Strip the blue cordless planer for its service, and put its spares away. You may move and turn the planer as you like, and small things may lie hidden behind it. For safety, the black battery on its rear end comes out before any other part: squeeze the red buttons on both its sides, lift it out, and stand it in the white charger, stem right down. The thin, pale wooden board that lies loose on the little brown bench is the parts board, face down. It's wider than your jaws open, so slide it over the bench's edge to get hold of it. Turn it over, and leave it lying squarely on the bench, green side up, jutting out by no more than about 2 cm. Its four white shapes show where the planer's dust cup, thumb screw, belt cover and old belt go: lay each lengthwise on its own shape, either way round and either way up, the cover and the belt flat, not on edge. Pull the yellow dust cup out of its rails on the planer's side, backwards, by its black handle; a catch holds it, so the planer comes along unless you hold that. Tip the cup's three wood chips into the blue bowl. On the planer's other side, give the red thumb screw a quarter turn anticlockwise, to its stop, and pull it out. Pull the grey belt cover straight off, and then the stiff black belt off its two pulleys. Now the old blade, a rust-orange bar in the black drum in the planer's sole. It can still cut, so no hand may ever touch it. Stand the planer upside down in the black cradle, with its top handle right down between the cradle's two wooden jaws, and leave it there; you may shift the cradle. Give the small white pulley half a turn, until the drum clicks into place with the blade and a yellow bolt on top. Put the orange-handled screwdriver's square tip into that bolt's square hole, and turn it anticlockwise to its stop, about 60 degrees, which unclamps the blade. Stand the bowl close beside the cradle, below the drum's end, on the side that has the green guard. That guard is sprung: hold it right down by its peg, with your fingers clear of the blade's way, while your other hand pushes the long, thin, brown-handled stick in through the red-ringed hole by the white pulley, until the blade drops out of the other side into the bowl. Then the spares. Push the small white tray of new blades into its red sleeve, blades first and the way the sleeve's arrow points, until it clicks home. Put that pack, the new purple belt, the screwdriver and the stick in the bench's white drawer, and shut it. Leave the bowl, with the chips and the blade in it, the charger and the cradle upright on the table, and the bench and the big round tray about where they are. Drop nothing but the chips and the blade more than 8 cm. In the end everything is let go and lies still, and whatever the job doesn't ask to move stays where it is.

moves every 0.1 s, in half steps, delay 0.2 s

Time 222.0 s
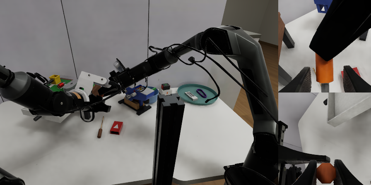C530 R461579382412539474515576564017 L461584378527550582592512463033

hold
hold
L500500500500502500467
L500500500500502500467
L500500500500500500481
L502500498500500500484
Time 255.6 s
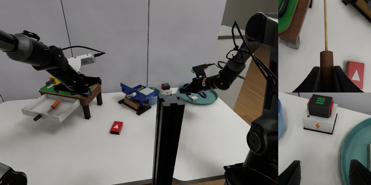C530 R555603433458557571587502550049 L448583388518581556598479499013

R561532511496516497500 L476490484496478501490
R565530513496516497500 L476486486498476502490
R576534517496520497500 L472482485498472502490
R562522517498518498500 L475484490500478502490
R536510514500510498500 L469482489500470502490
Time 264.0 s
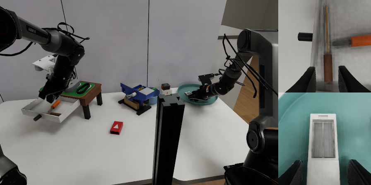C530 R574622444476568570595500532046 L415585380448585510520500598023

hold
hold
R500500498500500500460
R500500500500500500460
R500500500500500500469
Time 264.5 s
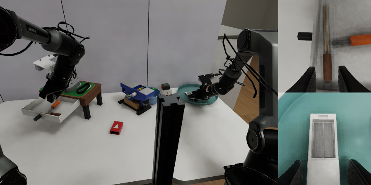C530 R574622444476568570595500532039 L415584380448585510520500598023

R500500498500500500469
R500500498500500500469
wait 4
R500474498 L518512503496514497500
R498448498 L537522508491528492500
R497442495 L553530511488540490537
R493448493 L559536510486544489537
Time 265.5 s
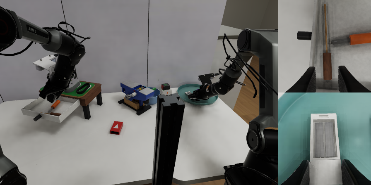C530 R574622444477568570595500532032 L415584380449585510521501598023

R475462469498492500490 L556538508486544489524
R458470448494484497490 L552540507485540491505
R457474446495484495490 L542536505487532494500
R451476443497482495490 L542536505487532494500
R450474439497482495490 L544538506487534494500
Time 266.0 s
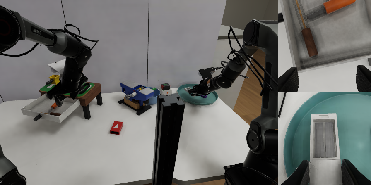C530 R571613440474569568593500536032 L427589383459590517549506587059

R457478446496484497490 L537534506489530494500
R453478443497484495490 L541536507489532492500
R452478439497484495490 L544536506489532492500
R457480444499486496490 L540534505489530492500
R474486465498490498490 L548536506489534492500
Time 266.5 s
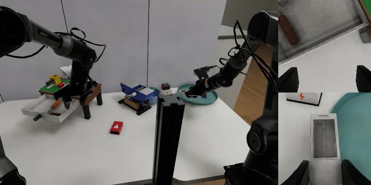C530 R561608428469571563589498547032 L434593384466592517566510575059

R489492484 L553538509487538492500
R497494495 L561540511487544492500
R500494498 L565538513488546490500
R500494498 L567538512488546490500
R500494498 L567536512488546490500
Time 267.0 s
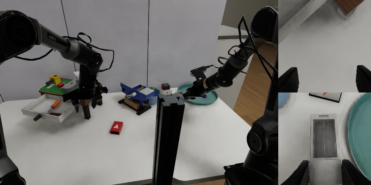C530 R557607423466573560586497552032 L444599385475596516583512555059

R500496500 L567538512490546490500
L567538512490546488500
L567538512490546488500
L567538512490546488500
L547528508493532493500
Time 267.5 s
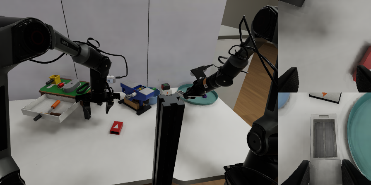C530 R557606423466572560586497552032 L456605386485598514596510528059

L541526509493528493500
L539524509495526493500
L539524509495528493500
L528520503495518495500
L524518504497516495500
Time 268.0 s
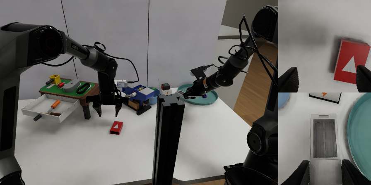C530 R557606423466572560586497552032 L466609388494599510600506503059

L522518504497514495500
L522518504497514495500
L522518504497512495500
L520518503497512495500
L520518501496512497500
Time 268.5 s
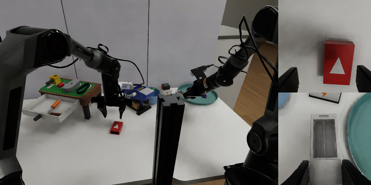C530 R557606423466572560586497552032 L471612388499600508599502489059

L518516501496512497500
L512514500498506498500
L506512501
L504510501
L502510498
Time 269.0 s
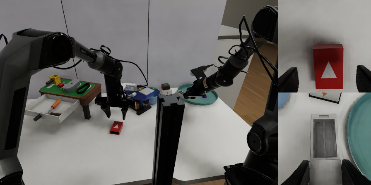C530 R557606423466572560586497552032 L474613389501600507598500482059

L502510500
L502510500
L502510500
L502506500
hold
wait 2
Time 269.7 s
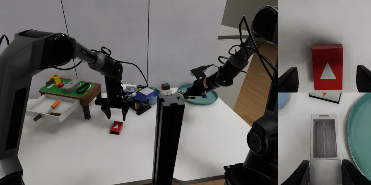C530 R557606423466572560586497552032 L474614389501600506598500482059

hold
hold
L500518500
L500534502
L500542502
L498530500
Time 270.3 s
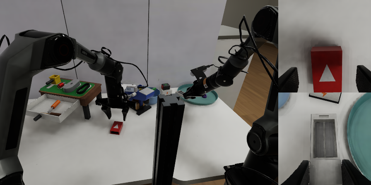C530 R557606423466572560586497552032 L475615389501600507598500482059

L498524500
L498520502
L498522502
L498522500
L498520500
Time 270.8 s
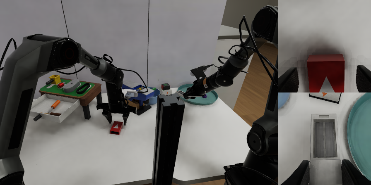C530 R557606423466572560586497552032 L475621390502600506598500482059

L498518500
L498518500498502502500
L498512500
L498506500
hold
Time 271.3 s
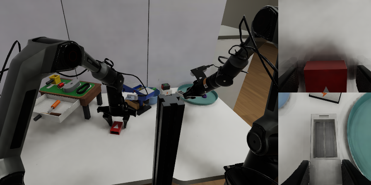C530 R557606423466572560586497552032 L475625390501600506598500482059

L499498504
L499498504
hold
hold
hold
hold
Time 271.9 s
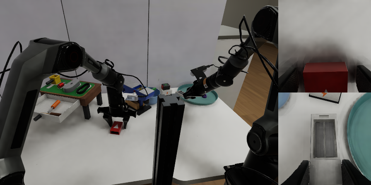C530 R557606423466572560586497552032 L475626390501600506598500481059

hold
L498500500500498500460
L498500500500500500460
L498500500500500500460
L498500500500500500462
L498500500500500500462
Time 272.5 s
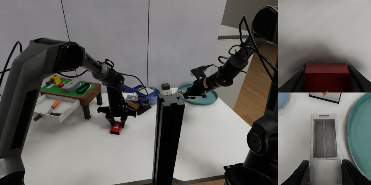C530 R557606423466572560586497552032 L475626390501600506598500481039

L498500500500500500462
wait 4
L500474498
L500446498500498500490
L503444496495484495490
L504452499493472491490
L509468497490462488490
L509478497486456487490
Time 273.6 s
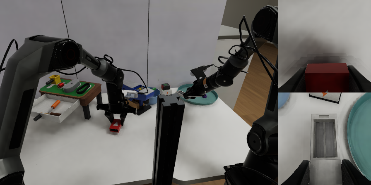C530 R557606423466572560586497552032 L475621389501600504599499483039

L511480498484454487490
L511482498484452485490
L509488495484452487490
L509490493482452487490
L509492493482452487490
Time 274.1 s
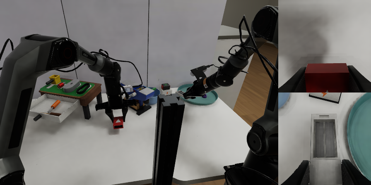C530 R557606423466572560586497552032 L476617388508600496599492509039

L511490494482452487490
L511490496482452487490
L511490496482454489490
R480494476500496498490 L509492497484458489490
R461488455501492494490 L509492497483464491490
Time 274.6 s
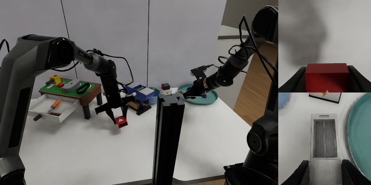C530 R557606423466572560586497552032 L477616386520597488589487544039

R445484440501488492490 L509492497485466491490
R461490457501492494490 L507494497489476494490
R463490455501492494490 L506494499491476494490
R458486448501490494490 L505494497489476492490
R450484439501488492490 L505494495487472492490
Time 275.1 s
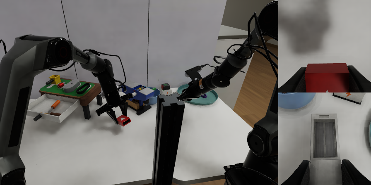C530 R549604415465573558582495557032 L478615385527595485577488562039

R463488455501492494490 L505496495489478494490
R463490455499492494490 L505494495489476494490
R458488448499490494490 L505494495487474494490
R450484439497486493490 L505492493485472491490
R463488455499490494490 L503494494489478494490
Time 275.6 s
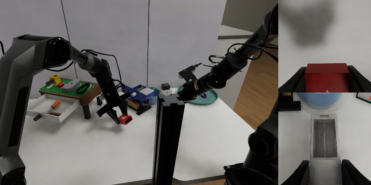C530 R540601404463574556577491563032 L479614384533593484566489574039

R463488453497490495490 L505492495489478494490
R459486446497488495490 L505490495489476494490
R450482435495484493490 L507490495487470492490
R465488453497488495490 L505490497489478494490
R465488453495486495490 L506488499491476494490
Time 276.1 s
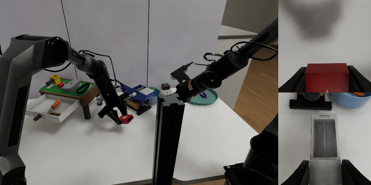C530 R530597393461576552571489570032 L480614383539590482554493584039

R458482450492484497490 L506486501491474492490
R446476438488480498490 L506486499489470492490
R459478458492484499490 L506488503493476493490
R458480462492482501490 L505488505493478495490
R457482464492482501490 L505488505493478495490
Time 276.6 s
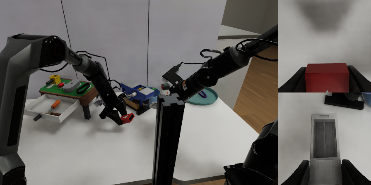C530 R522594382458580542561490578032 L481613382545587482540499592039

R456480462494480501490 L503488505493478495490
R461480467494484501490 L504488503493480495490
R468484474496486501490 L503488505495482495490
R476486484498490502490 L503488505497486495490
R477494494 L501490504500490498490
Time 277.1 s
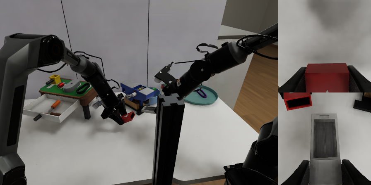C530 R515592374454583532552495586032 L481613381550585482529503596039

R478498500 L501492506500494498490
R477502504 L501492506
R477506506 L501492506
R476506510 L501492504
R476504512 L501494504
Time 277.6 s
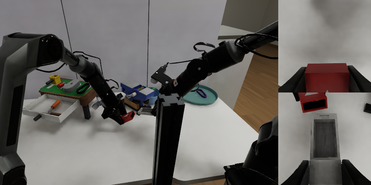C530 R512592371453583529548497587032 L481612381551584483525504597039

R480500511 L502496502
R484496509
R486496510
R488496510
R488496508
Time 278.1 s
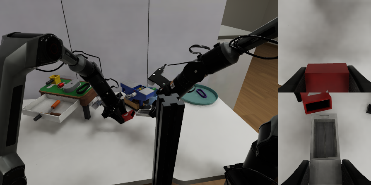C530 R510593371454584529549497587032 L482611382552584484524504597039

R488494508
R491496507
R495498505
hold
hold
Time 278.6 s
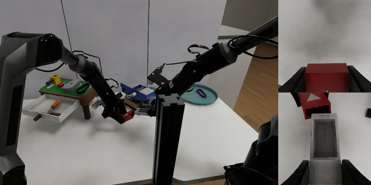C530 R509593372453583530549496587032 L482611382552584484524504597039

hold
R492504501498500500490
R486506500496500497490
R482510499
R484512499
R490514498
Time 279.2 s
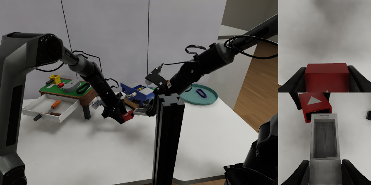C530 R507593373452583530548496587032 L482611382552584484524504597039

R492512499
R493506495497496493490
R493502493495494491490
R495496495495492485490
R494494497492490478490
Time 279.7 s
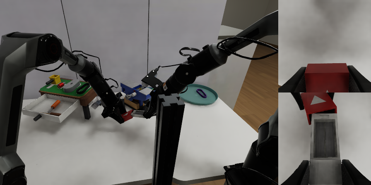C530 R505596373454584528548497587032 L481611382552584484523504597039

R492492499490488474490
R492492499488486474490
R494492499488486474490
R494494499488486474490
R496496499488486478490
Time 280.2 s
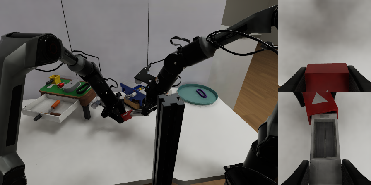C530 R503594374464591522544496590032 L481611382552584484523504597039

R496498501487486481490
R497500504486484485490
R497500504486484485490
R498500500490490490490
R500502500489490492490
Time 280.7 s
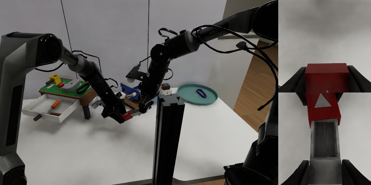C530 R501593376476596512533497594032 L481611382552584484523504597039

R499502504489490494490
R497502506489488494490
R500502502490492496490
R502500498492496497490
R505498495
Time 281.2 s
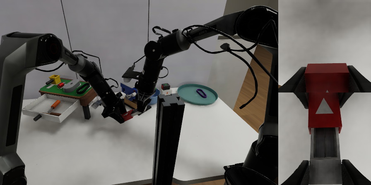C530 R499593378479598506527500596032 L481611382552584484523504597039

R505498495
R507498495
R507498495
R507498495
R505498495
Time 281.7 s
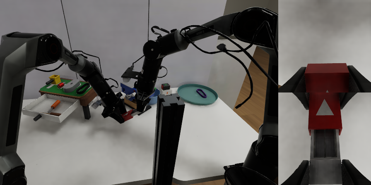C530 R499593378480598503525502597032 L481611382552584484523504597039

R505498497
R502498498
R487508502
R475516506
R466524508
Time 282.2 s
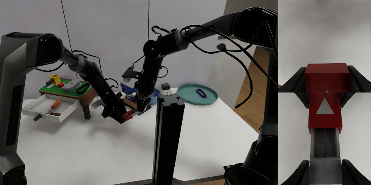C530 R499593378480598502525503597032 L481611382552584484523504597039

R466528506
R471524505
R473520505
R477518504
R479518504
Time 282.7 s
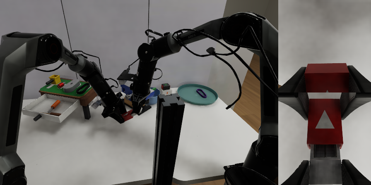C530 R495597379481598501524503597032 L481611382552584484523504597039

R479516504
R479518504
R477518504
R483516503
R487512502
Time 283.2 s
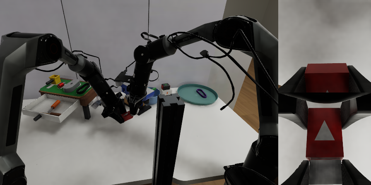C530 R492598380481598501525504597032 L481611382552584484523504597039

R490512500
R490512500
R490512500
R490512500
R490510500
R492508501 L504498499
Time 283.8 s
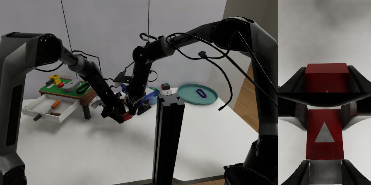C530 R491599380481598501525504597032 L481612382551584484523504597039

R494506501 L504496501
R496504501 L506496499
R496504499 L506496499
R496502499 L506494499
L506494499
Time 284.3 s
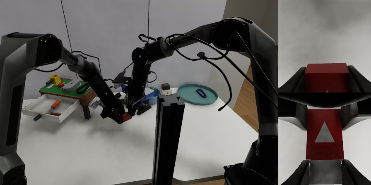C530 R490600380481598502525503597032 L480612382551585484523504597039

L506496499
L504496499
L504496499
L504496499
L504496499
L504496499
L504496499
L504496499
L504496499
L502496498
L502496498
L502498498
L502498498
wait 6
R504498499
R511494498
R511494498502500502519
R508496499502500502519
R504496501502500502516
R507500497 L488504510
R507500497 L488504510506498503490
R507500497 L490504510506498503490
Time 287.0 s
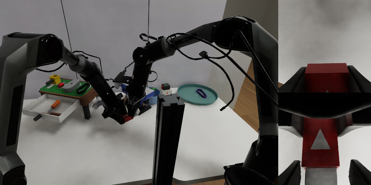C530 R491599380480598503525502597049 L482611381552583482524506597039

R507500497 L490504510
R515468496 L486510508
R523438496 L483520503501500506490
R525430496 L483520503501500506490
R544442516504510501500 L484518501
